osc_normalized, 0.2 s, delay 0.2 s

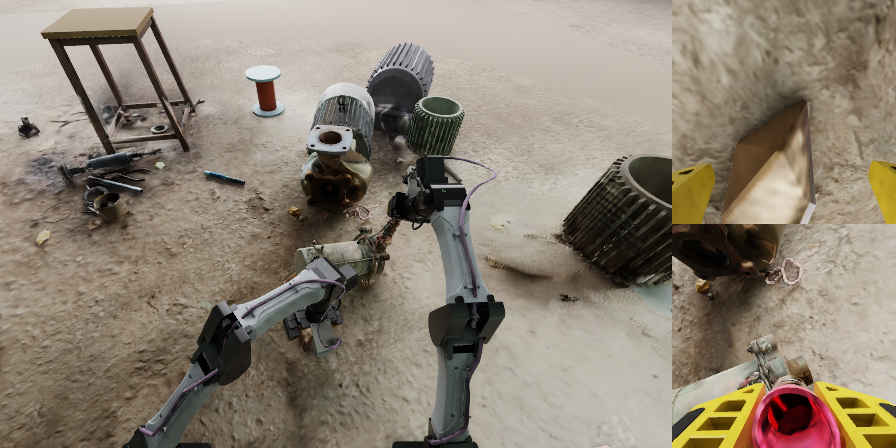R 534 -253 284, 59 21 -78, 1 -97 -25, 29. L 278 -10 74, -12 19 -98, -38 90 22, 94. Camera -52 -59 886, 67 -2 -75, -1 -100 2

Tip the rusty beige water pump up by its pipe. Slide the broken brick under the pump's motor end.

[-0.002, 0.009, 0.002, -0.007, -0.005, 0.002, 1.00, -0.030, 0.000, 0.018, 0.000, 0.000, 0.000, -1.00]
